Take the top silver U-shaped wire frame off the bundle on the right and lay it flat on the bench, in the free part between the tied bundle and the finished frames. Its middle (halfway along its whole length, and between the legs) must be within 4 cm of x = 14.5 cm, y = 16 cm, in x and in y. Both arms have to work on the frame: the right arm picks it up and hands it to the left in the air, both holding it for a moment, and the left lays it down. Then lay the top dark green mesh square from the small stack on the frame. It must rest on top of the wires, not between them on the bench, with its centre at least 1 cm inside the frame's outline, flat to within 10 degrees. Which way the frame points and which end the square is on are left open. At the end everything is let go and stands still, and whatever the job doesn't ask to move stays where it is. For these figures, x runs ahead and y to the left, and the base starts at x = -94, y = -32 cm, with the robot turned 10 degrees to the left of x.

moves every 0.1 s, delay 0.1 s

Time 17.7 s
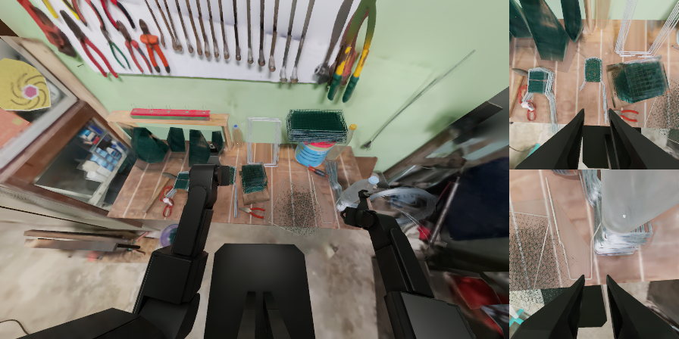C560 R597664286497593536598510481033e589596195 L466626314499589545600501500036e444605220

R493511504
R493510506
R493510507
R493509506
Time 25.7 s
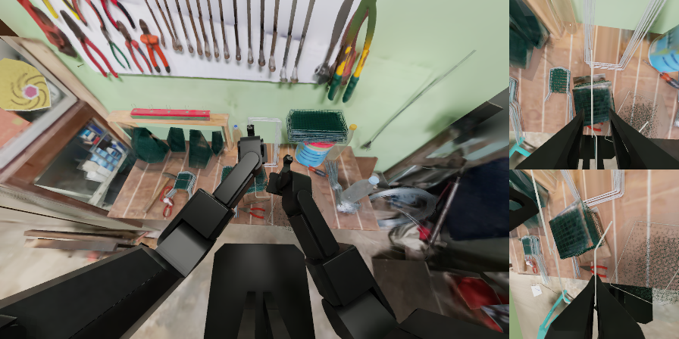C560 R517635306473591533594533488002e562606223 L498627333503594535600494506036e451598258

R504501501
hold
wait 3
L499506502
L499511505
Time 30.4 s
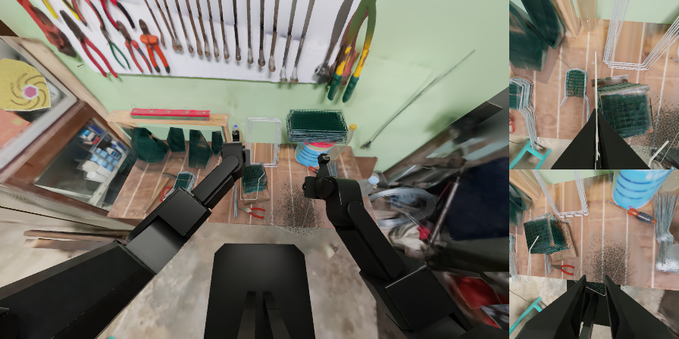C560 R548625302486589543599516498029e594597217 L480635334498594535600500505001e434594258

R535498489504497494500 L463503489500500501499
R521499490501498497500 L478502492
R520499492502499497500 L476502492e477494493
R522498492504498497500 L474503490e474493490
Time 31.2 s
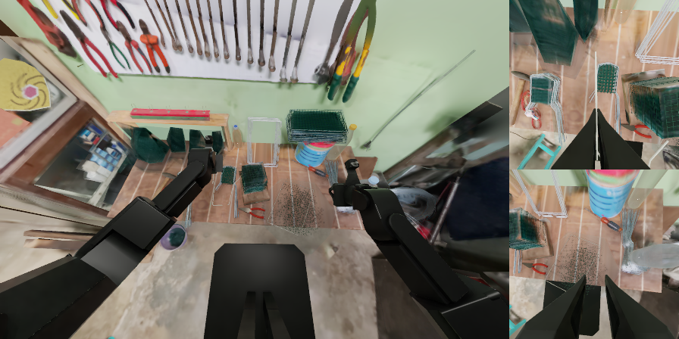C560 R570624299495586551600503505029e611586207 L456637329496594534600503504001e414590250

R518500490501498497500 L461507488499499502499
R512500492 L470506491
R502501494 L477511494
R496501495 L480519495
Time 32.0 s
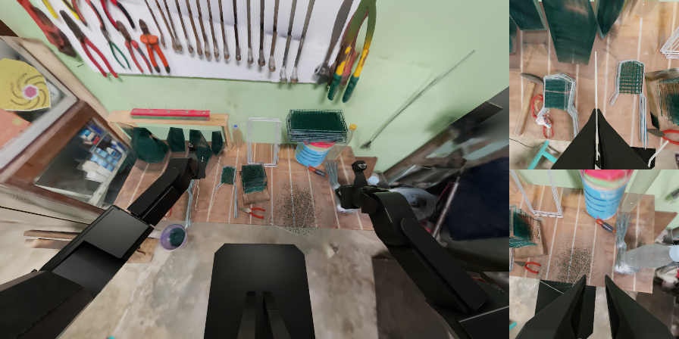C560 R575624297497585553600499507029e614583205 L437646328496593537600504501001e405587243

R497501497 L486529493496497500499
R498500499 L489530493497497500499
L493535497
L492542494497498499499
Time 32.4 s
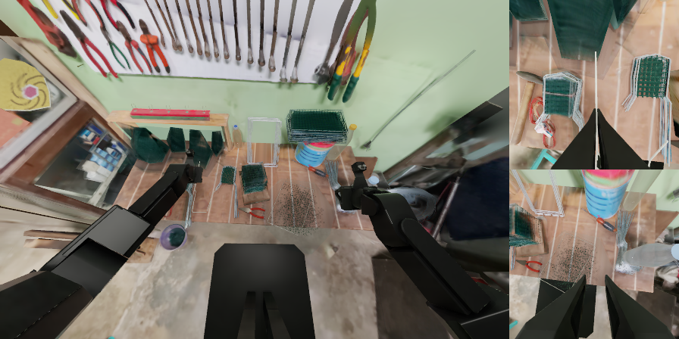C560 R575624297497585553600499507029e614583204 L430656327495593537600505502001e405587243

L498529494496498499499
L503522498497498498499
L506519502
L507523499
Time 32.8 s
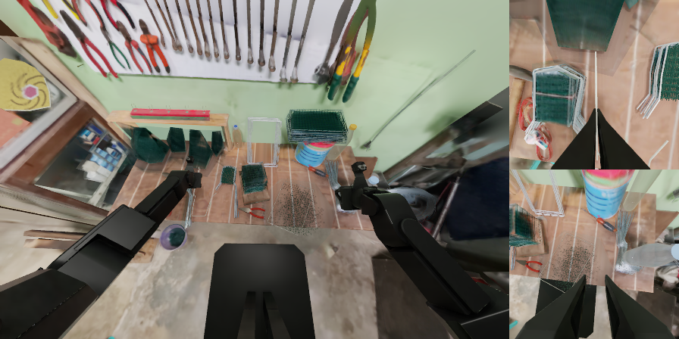C560 R575623297497585553600499507029e614583204 L427666326494594535600506502001e407588244

L507522497
L507515498
L508512499
L508511500
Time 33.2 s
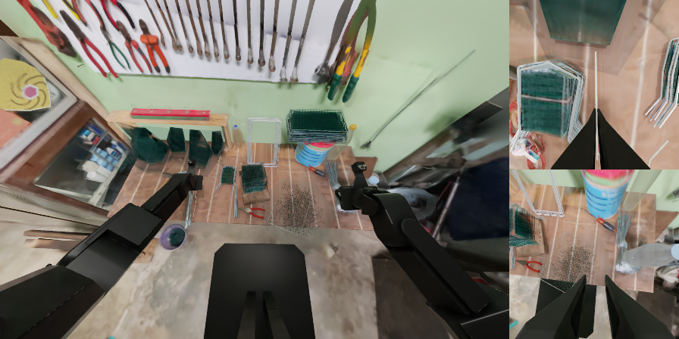C560 R575623297497585553600499507029e614583204 L426672326494594534600505503001e409589245

L510512499
L510512499
L510512499
L509512499
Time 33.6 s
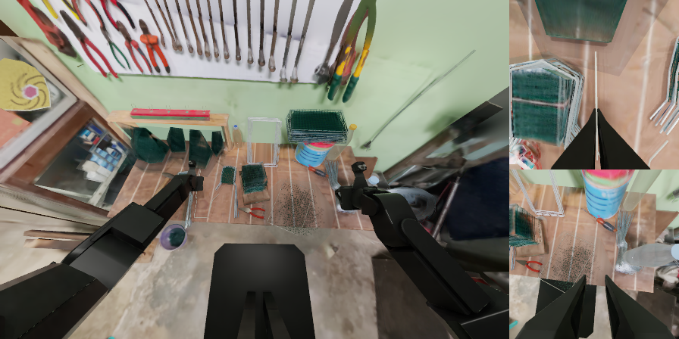C560 R575623297497585553600499507029e614583204 L426675326494594534600505503001e410589247

L509508499
L510505499
L510504500
L510503500
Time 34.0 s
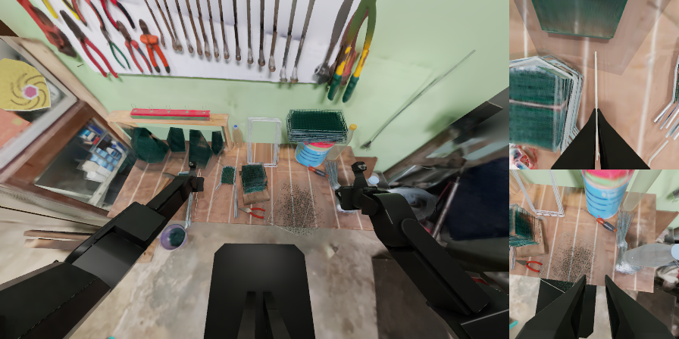C560 R575623297497585553600499507029e614583204 L426676326494594534600505503001e411589247

L510504499
L508502500
L504502500
hold
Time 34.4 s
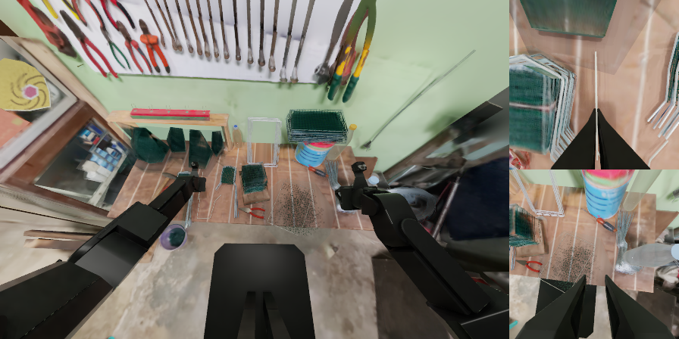C560 R575623297497585553600499507029e614583204 L429677326496594533600504503001e412590248

hold
hold
hold
L501500500500500500519
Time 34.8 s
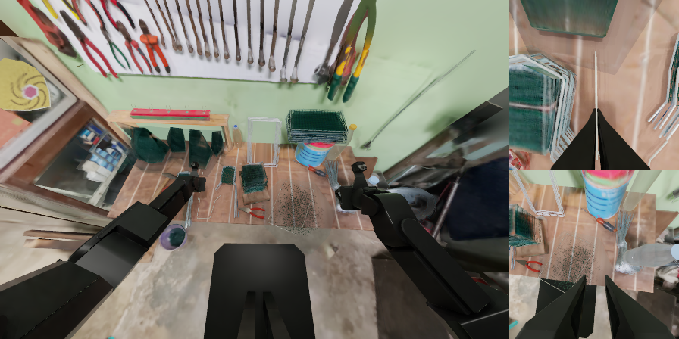C560 R575623297497585553600499507029e614583204 L428677326495594533600504503001e412590248

L500500500500500500519
L501500500500500500515
hold
hold
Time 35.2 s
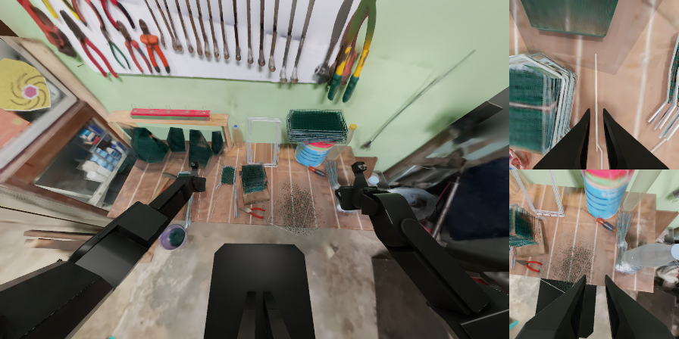C560 R575623297497585553600499507029e614583204 L428677326495594533600504504019e412590248

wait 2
L500487500500503500500
L500474500499506501500
L502459503500513502500
L496454500499517504500
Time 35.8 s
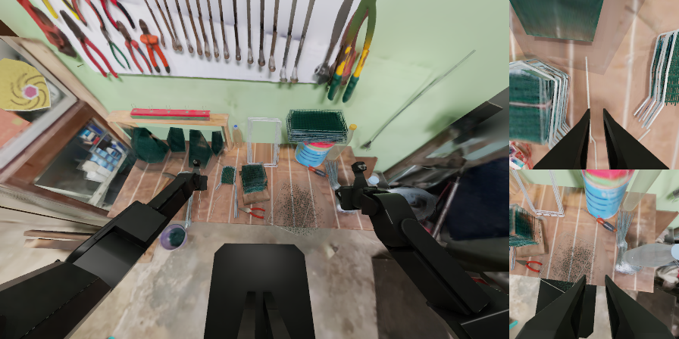C560 R575623297497585553600499507029e614583204 L432672326499595530600502498019e410589247

L496454499498518506540
L502455500498519505540
L507455503499519504540
L505452507500518504540
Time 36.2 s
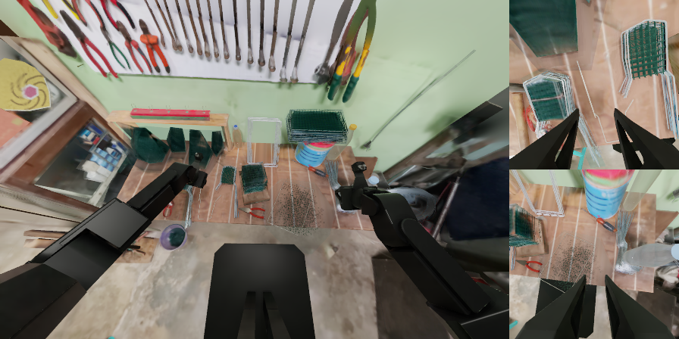C560 R575623297497585553600499507029e614583204 L435657324502597524596505473058e401582247

L504454506500519504537
L506458504499518504521
L513466503498518504506
L519472503498518504500
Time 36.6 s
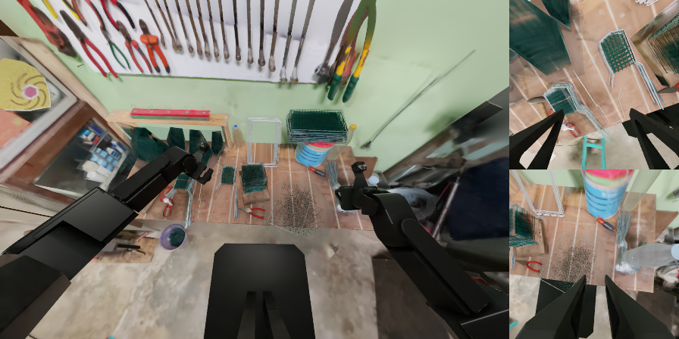C560 R575623297497585553600499507029e614583204 L441641325503598519586507449099e397576252

L526483502498517503500
L532490502498516503500
L526496501498511502500
L531497502499512501500
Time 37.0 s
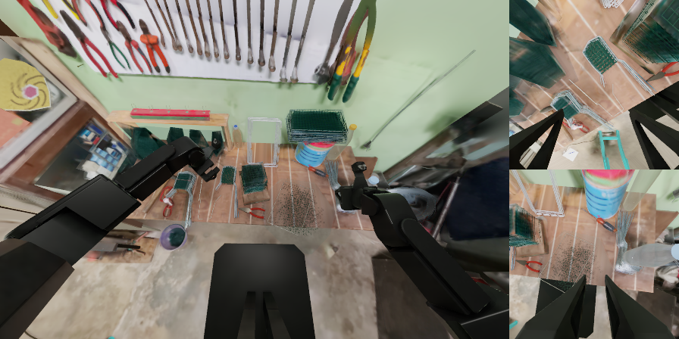C560 R575623297497585553600499507029e614583204 L451635326503599515572508431099e398573259

L529498501497514503500
L524498503498511502500
L528498504499510501500e513492524
L526501501497512503500e514490527
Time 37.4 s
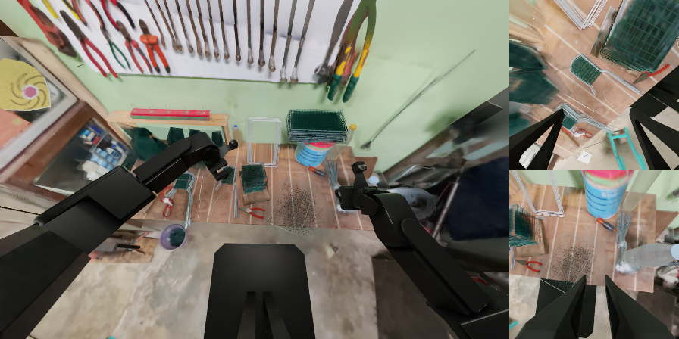C560 R575623297497585553600499507029e614583204 L464633326505599511558506419099e405574267

L521500502498511503500
L527500503498509502500
L529503500496511503500
L531502502497511502500e522491526
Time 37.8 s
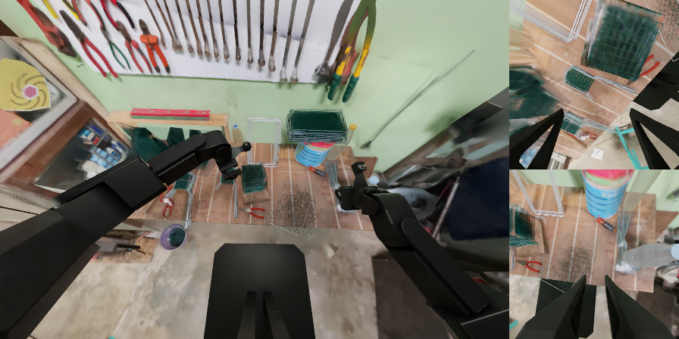C560 R575623297497585553600499507029e614583204 L474633326503600507544505410099e411571275

L532501504498509501500e523489527
L528503504499509504500
L528505502498508503500
L529507500498507501500
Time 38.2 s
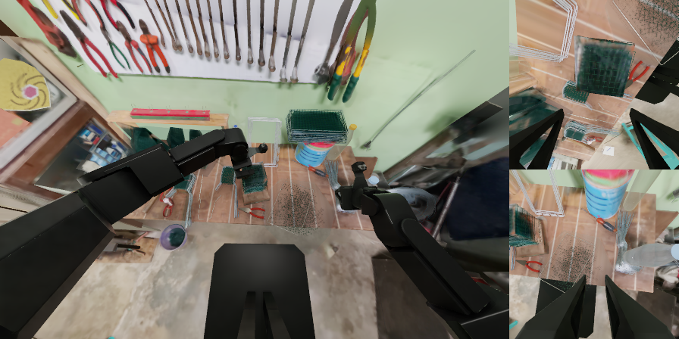C560 R575623297497585553600499507029e614583204 L488633326502600504530503405099e420569284

L520508502498504502500e520491517
L512509503499503502500e516488516
L508506505500504503500
L503505503
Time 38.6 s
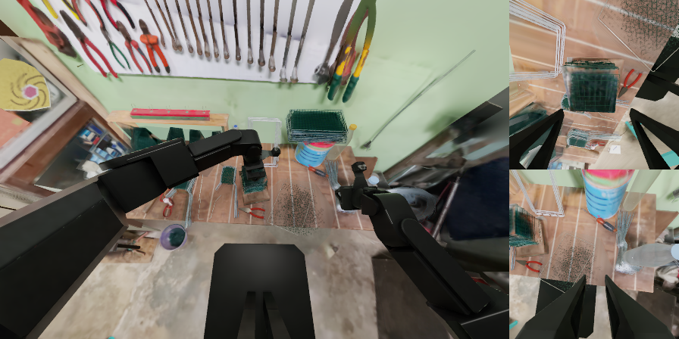C560 R575623297497585553600499507029e614583204 L497635326501600502523502403099e429567290

L501508501
L497510501
L496511501e502494505
L497511500e503493506
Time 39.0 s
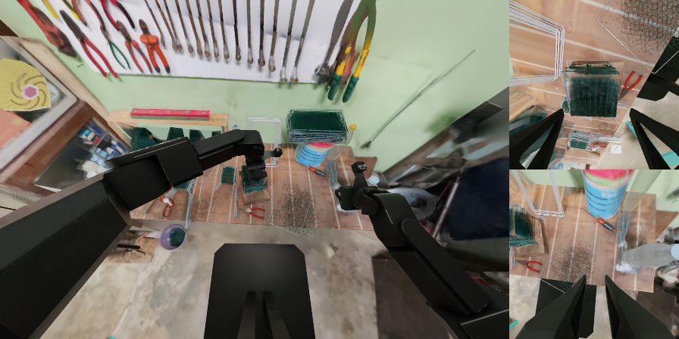C560 R575623297497585553600499507029e614583204 L499637326501600501522501402099e431566291

L496509502
L497509503
L498508501
L498505500
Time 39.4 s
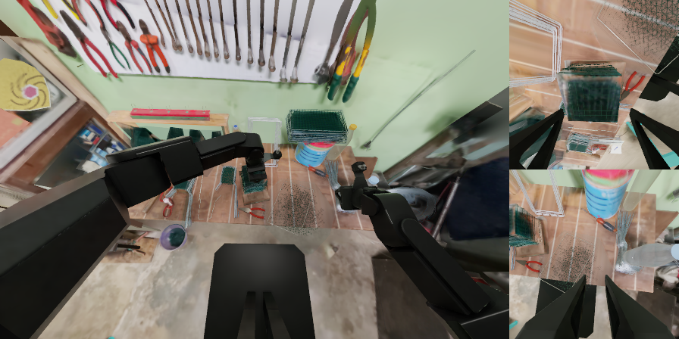C560 R575623297497585553600499507029e614583204 L499640326501600501522501402099e432565293

L497504500
L497504500
L497504500
L497504500
L498503501
L499502500
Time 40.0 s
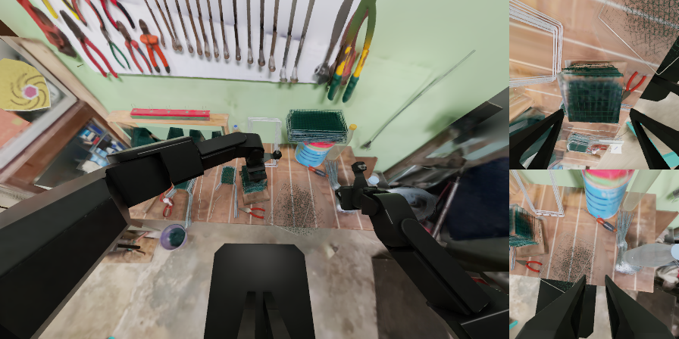C560 R575623297497585553600499507029e614583204 L499640327500600501522501402099e433565293

hold
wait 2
L500505497
L501508495
L501508495
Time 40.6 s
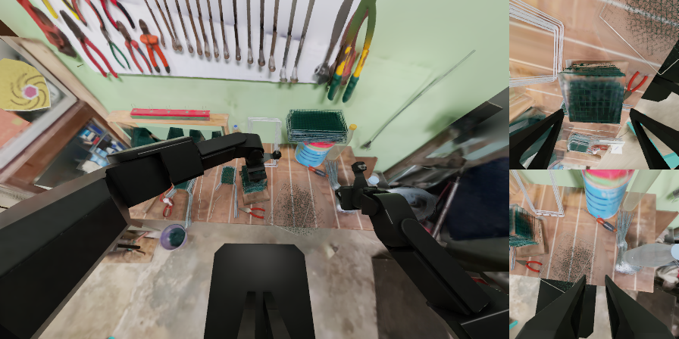C560 R575623297497585553600499507029e614583204 L499641327500600502522502402099e433565293

L500508496
L500508499
L499507499
L499507498
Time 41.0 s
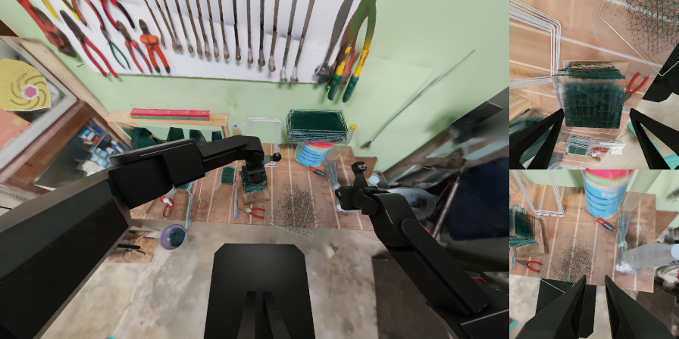C560 R575623297497585553600499507029e614583204 L499643326500600502522502402099e434566292

L500507499e503498503
L500507499e503498503
L499505500
L500503499
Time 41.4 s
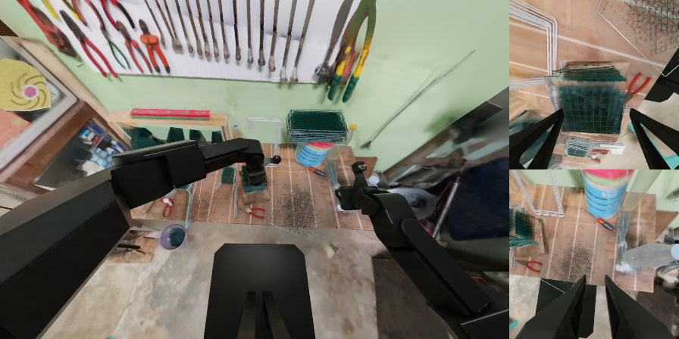C560 R575623297497585553600499507029e614583204 L499646326500600502521502402099e435566292

L500502498
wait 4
L500500499499500500495
L500500499499500500495
L500501499500500500495
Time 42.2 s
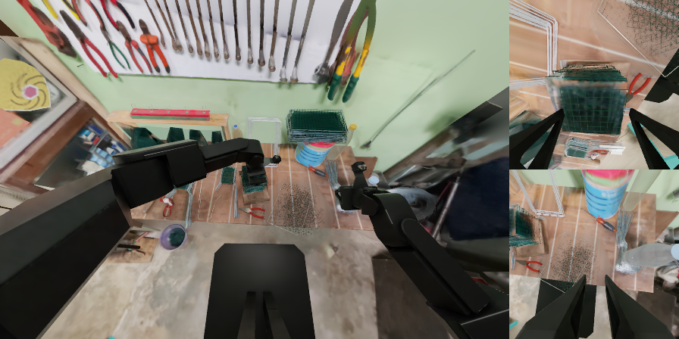C560 R575623297497585553600499507029e614583204 L499646326500600502522502402096e435566293

L500501498500500500495
L500501498500500500495
L500501498500500500495
L500501498500500500495
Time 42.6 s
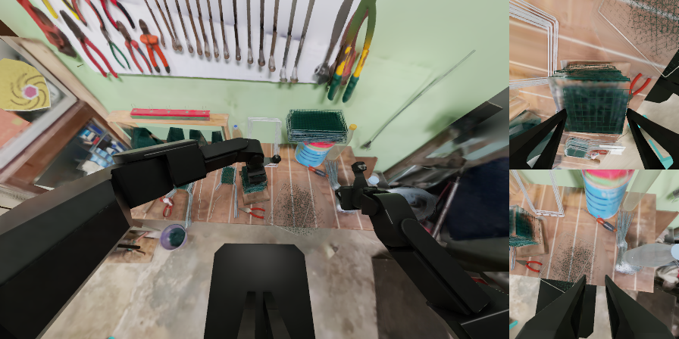C560 R575623297497585553600499507029e614583204 L499646326500600502522502403089e435566293

L500501499500500500495
L500501499499500500495
L499501499499500500495
L500501499500500500495
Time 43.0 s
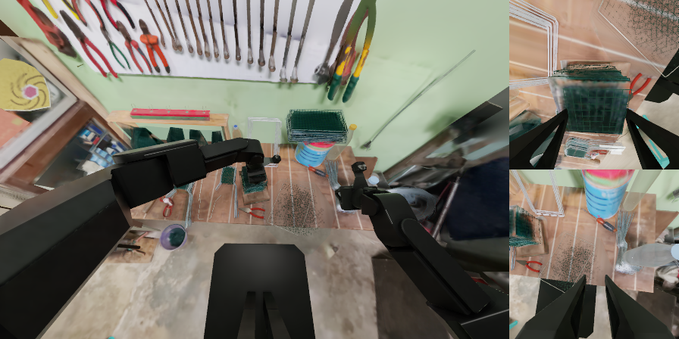C560 R575623297497585553600499507029e614583204 L499646326500600502522502403085e435566293

L500501499500500500495
L500494499500500500508
L499487499
L499482501
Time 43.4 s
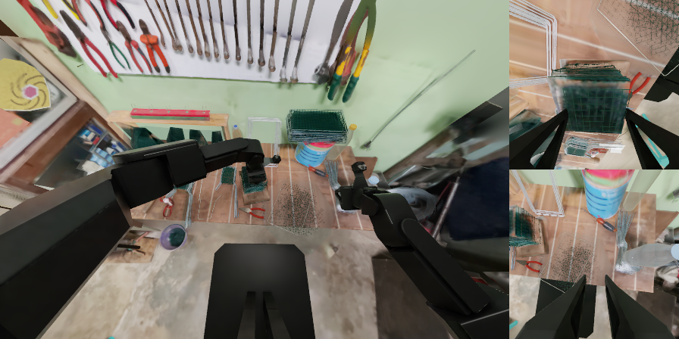C560 R575623297497585553600499507029e614583204 L499646325499600501522501402084e435566293

L498479504
L493484509
L493489511
L493492512
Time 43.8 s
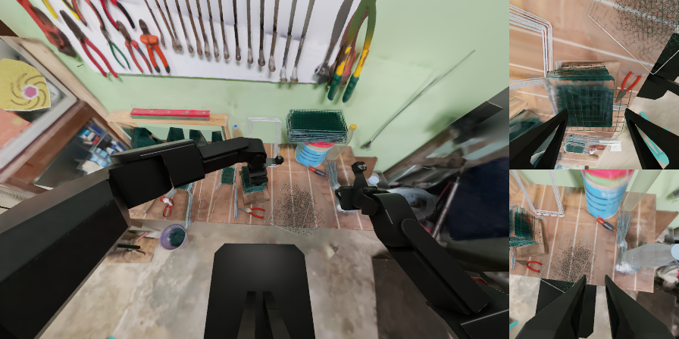C560 R575623297497585553600499507029e614583204 L500642322499600499520500402084e434565293

L494491512
L494491512
L494491512
L494494509
L496498504
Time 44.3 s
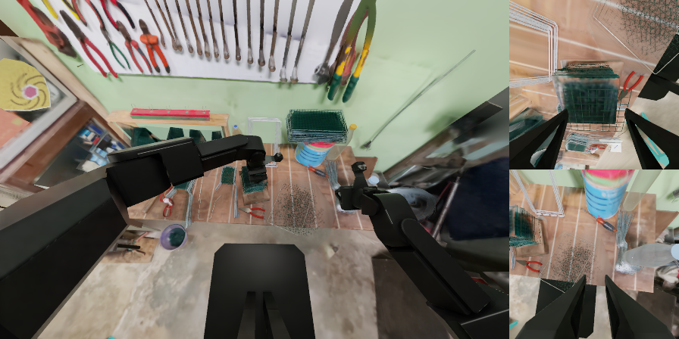C560 R575623297497585553600499507029e614583204 L499640324499600501521501402084e433564293

hold
hold
hold
L488500494
L476501489500502500500
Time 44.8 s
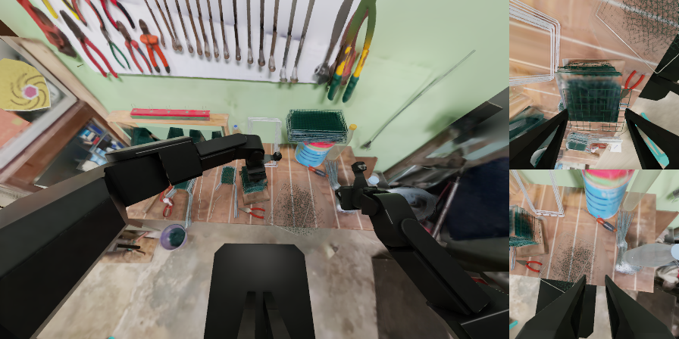C560 R575623297497585553600499507029e614583204 L498640325500600501522501402084e431564293

L465503483499503500500
L463506480499503501500
L469506477499504500500
L471506477499504500500
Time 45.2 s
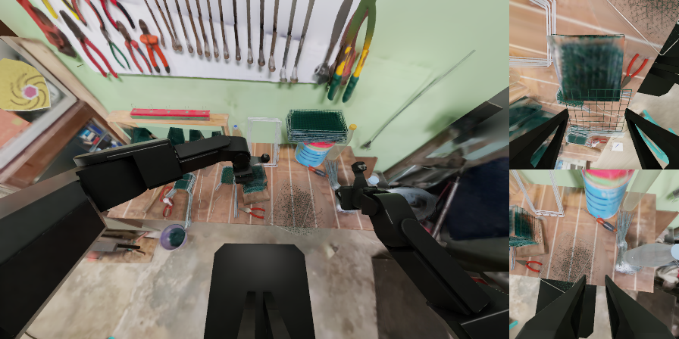C560 R575623297497585553600499507029e614583204 L485639321500600501520501402084e419562289

L469506478500504501500
L467507477500504501500
L466507476499505501500e472492485
L466507476499505501500e473491485
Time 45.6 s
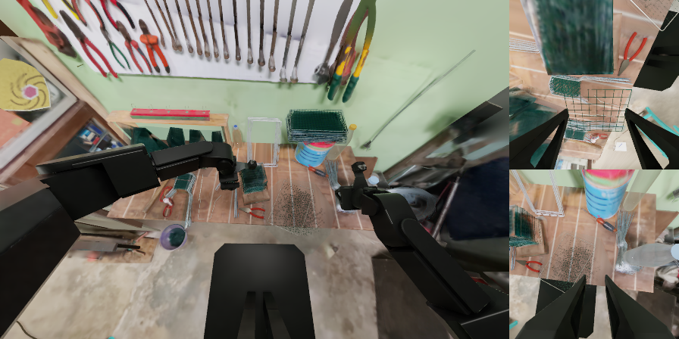C560 R575623297497585553600499507029e614583204 L473639315501600502516502401084e408560283

L466507479500504502500
L467511480500503501500
L469517476499504501500
L468519475498504502500
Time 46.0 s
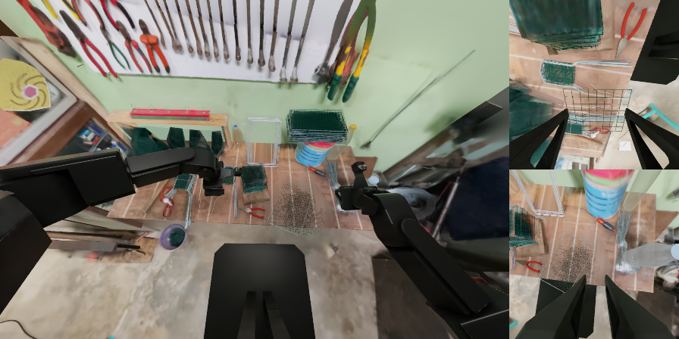C560 R575623297497585553600500507029e614583204 L461641309501600503512503401084e398556278

L471524478498503501500
L473529481499502501500
L474532480498502502500
L472536483498501503500
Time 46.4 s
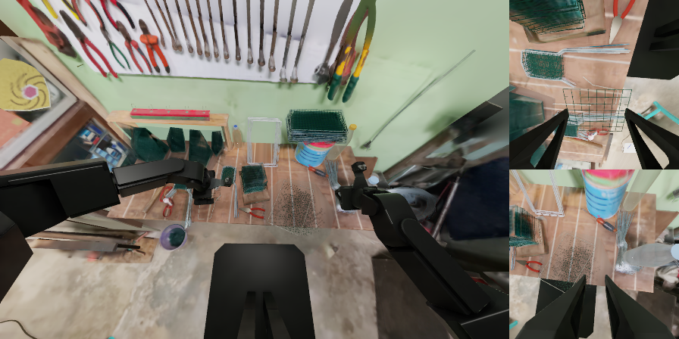C560 R575623297497585553600500507029e614583204 L452647303503600503507503400084e394556273

L472539486498501504500
L474539486498500504500
L482538487498500503500e507518493
L489535490
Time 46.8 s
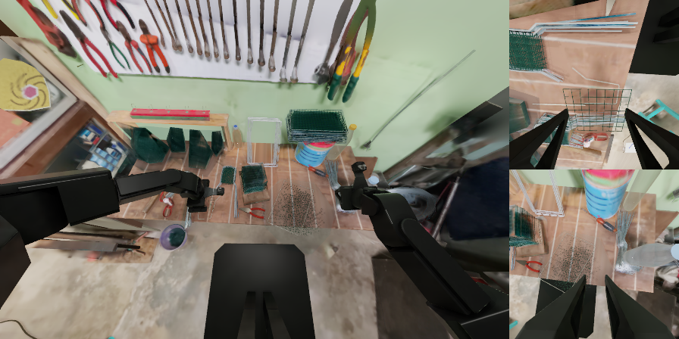C560 R575623297497585553600500507029e614583204 L443659299502600503506503400084e393558270

L498531493
L504525497
L503522495
L501520494
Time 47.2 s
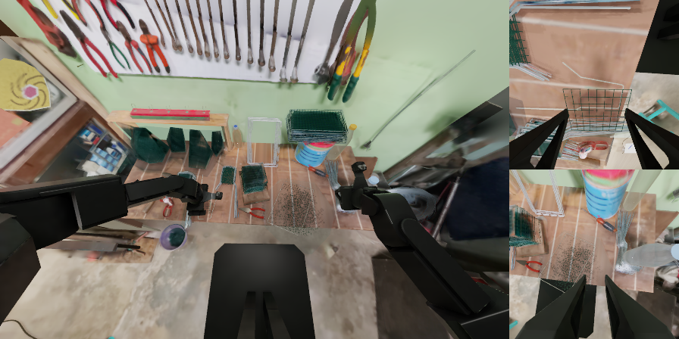C560 R575623297497585553600500507029e614583204 L441667299501600502507502400084e396562269

L502519493
L504517494
L506516493
L505516493
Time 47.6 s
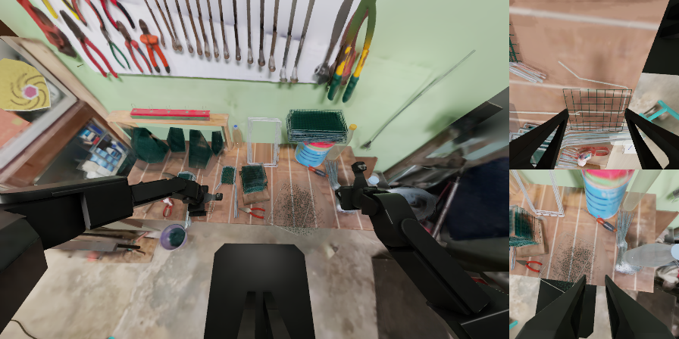C560 R575623297497585553600500507029e614583204 L440671299501600502507502400084e398564270

L504516493
L504514493
L504511493
L505508493
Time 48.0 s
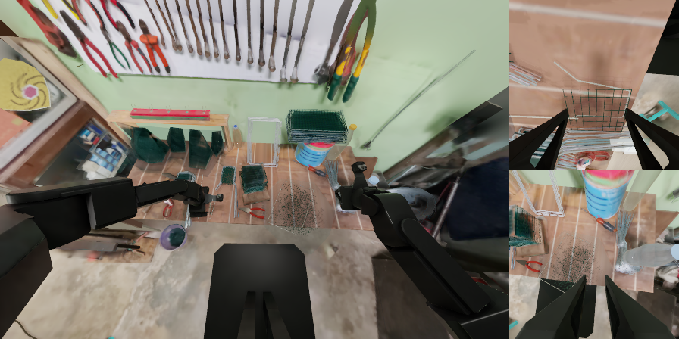C560 R575623297497585553600500507029e614583204 L440674299501600502507502400084e399566270

L505508494
L505508493
L505506494
L502503497
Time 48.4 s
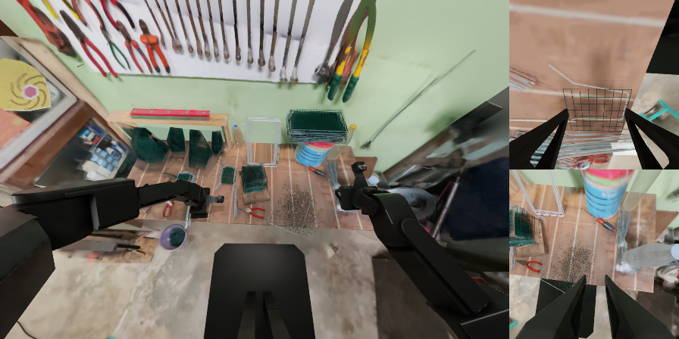C560 R575623297497585553600500507029e614583204 L441675298500600501506501400084e400567270

hold
hold
hold
hold
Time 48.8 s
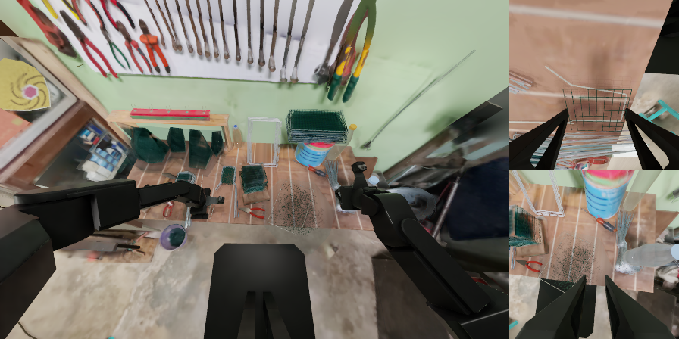C560 R575623297497585553600500507029e614583204 L441675297500600501506501400084e401567270

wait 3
L499503498
L497505496
L497507494
L497507493
L497506494
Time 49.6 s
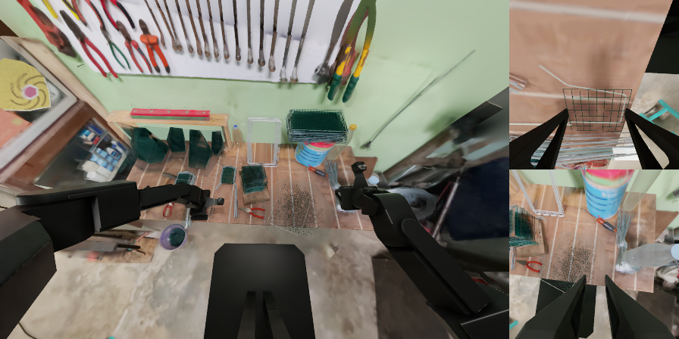C560 R575623297497585553600500507029e614583204 L440677296500600501505501400084e401568270

L499506496
L499506498
L500504499
hold
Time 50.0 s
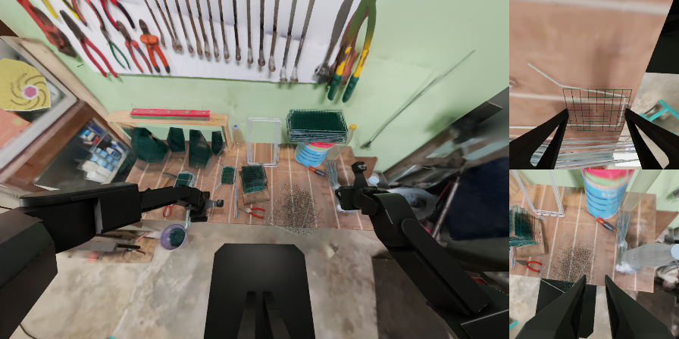C560 R575623297497585553600500507029e614583204 L440679295500600501505501400084e401569269

hold
hold
L500501499500499500515
L500501499500499500515
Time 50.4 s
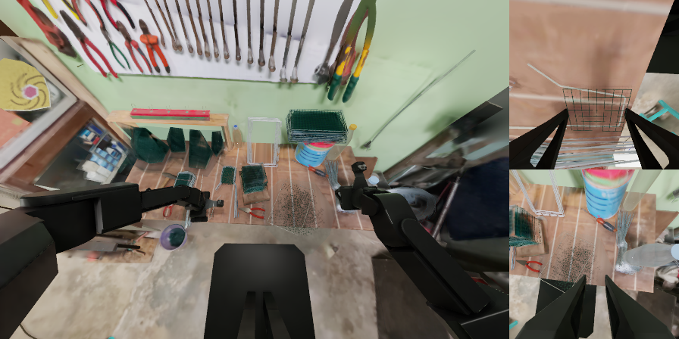C560 R575623297497585553600500507029e614583204 L440679295500600501506501400087e401569269

L501500499499499500510
L501500500
hold
hold
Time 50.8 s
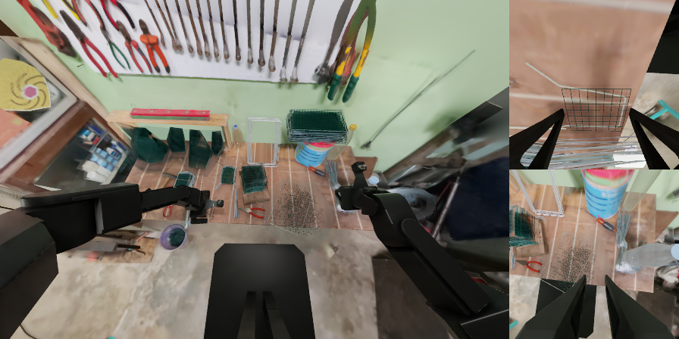C560 R575623297497585553600500507029e614583204 L440679295500600501506501400098e401569269

hold
L501488501
L501477501
L501464502
L494457505
